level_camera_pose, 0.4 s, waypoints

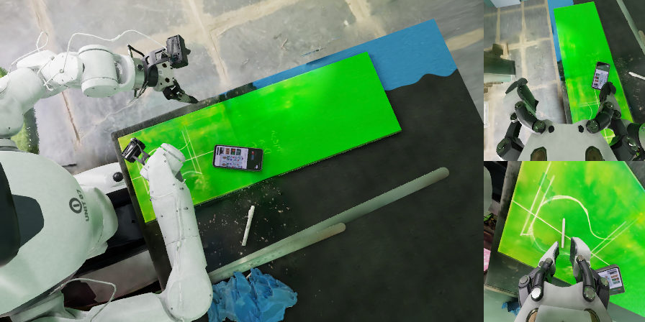R -240 1109 142, -21 97 13, 56 1 83, 21. L -124 889 351, 80 58 17, 21 0 -98, 120. Camera 1162, 1 99 14, 100 -1 0
R440777285479597513556501583021 L469722338580558517521500402120

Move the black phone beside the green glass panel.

R455775288484598509546500589093
